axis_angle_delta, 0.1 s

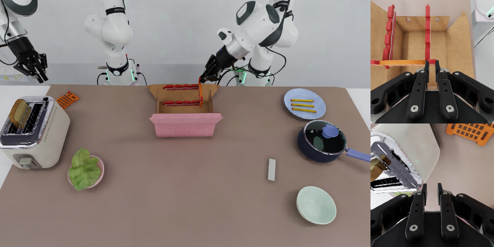R 345 -610 215, 41 35 -84, -88 38 -27, 21. L 345 50 227, 2 -58 -81, -100 -2 -1, 13. Camera 1052 -32 900, -58 1 -81, 0 100 2

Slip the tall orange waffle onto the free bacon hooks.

right position: -1.0 -2.7 -1.4; rotation: 0.91 -0.25 -0.32 9.8; gripper: 2.1
left position: 0.0 0.0 0.0; rotation: 0.53 -0.04 -0.84 0.1; gripper: 0.0
